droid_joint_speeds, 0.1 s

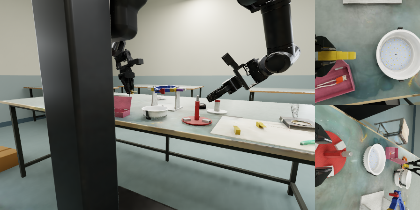R joints 104 -123 -19 -63 -54 -68 37, 270 -325 115, -11 81 -58, 99 14 1, 43. L joints 146 125 104 -140 -8 73 -55, 263 134 126, -1 -21 -98, -100 9 -1, 16. Camera -479 -451 212, 87 47 -18, 47 -88 0

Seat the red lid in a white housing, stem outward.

[0.01, -0.02, -0.01, -0.01, 0.04, 0.01, -0.06, 0.59, 0.00, 0.02, -0.01, -0.01, -0.01, 0.04, 0.01, 1.00]
